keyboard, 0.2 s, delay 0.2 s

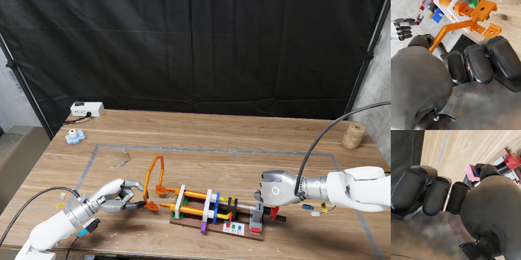R 227 660 471, 14 63 76, 97 5 -22, 9, tips -66 -154 226, -66 -171 228, -31 -138 134, -12 -143 127, 7 -146 125. L -142 690 463, 94 28 -19, 19 2 98, 8, tips -47 161 216, -48 179 217, -18 147 127, 0 152 117, 17 159 112. Camera 836, 1 66 75, 100 -1 0

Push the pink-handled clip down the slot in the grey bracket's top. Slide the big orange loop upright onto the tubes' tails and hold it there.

R> a3 f16 s1 i1 q1 l4 x9 L> x8
